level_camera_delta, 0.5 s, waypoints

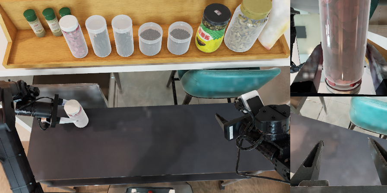R 234 641 268, -30 58 75, 93 1 37, 69. L -269 836 349, 91 41 5, -5 -1 100, 57. Camera 776, -1 89 45, 100 1 0

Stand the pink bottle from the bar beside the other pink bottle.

R500500500500500500501 L500500500500500500459
